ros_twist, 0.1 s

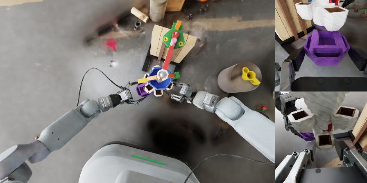R 388 -11 162, 17 85 -49, 98 -20 0, 40. L 355 96 104, 54 -76 -36, -82 -58 0, 84. Camera 289 69 967, 5 7 -100, 23 -97 -5

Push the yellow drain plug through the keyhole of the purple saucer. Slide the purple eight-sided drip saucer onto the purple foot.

right_twist: {linear: {x: 0.000, y: 0.000, z: 0.000}, angular: {x: 0.00, y: 0.00, z: 0.00}}
right_gripper: {position: 0.000}
left_twist: {linear: {x: 0.024, y: -0.034, z: 0.000}, angular: {x: 0.00, y: 0.00, z: 0.00}}
left_gripper: {position: 0.043}
